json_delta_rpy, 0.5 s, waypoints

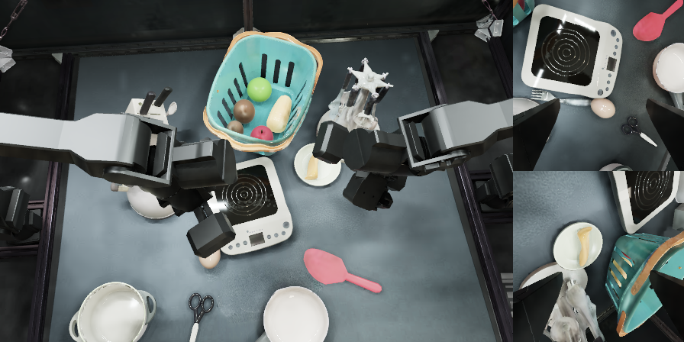R 59 -142 128, 39 42 -82, 19 83 52, 85. L -37 86 159, -4 -33 -94, -90 -39 17, 86. Camera -251 23 823, 39 -2 -92, -7 -100 -1

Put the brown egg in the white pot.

{"right": {"position": {"x": 0.0, "y": -0.1, "z": -0.1}, "grip": 1.00}, "left": {"position": {"x": -41.9, "y": 18.9, "z": -92.2}, "rotation": {"roll": 19.6, "pitch": -1.8, "yaw": 12.6}}}
